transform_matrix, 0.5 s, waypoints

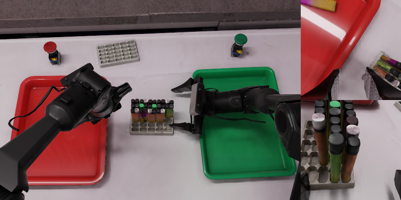R 373 -90 27, 19 83 -52, 98 -14 12, 100. L 333 97 124, 23 3 -97, 50 -86 9, 30. Camera -2 0 871, 43 -2 -90, -6 -100 0
right matrix: -0.027 0.982 0.187 0.373 0.534 -0.144 0.834 -0.090 0.845 0.122 -0.520 0.027; gripper: 0.100
left matrix: 0.834 0.499 0.235 0.333 0.506 -0.862 0.031 0.097 0.218 0.093 -0.972 0.124; gripper: 0.030

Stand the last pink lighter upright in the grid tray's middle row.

right matrix: -0.020 0.983 0.185 0.372 0.551 -0.143 0.822 -0.094 0.834 0.119 -0.538 0.022
left matrix: 0.392 0.914 0.107 0.368 0.910 -0.368 -0.192 0.182 -0.136 0.173 -0.976 0.107; gripper: 0.029
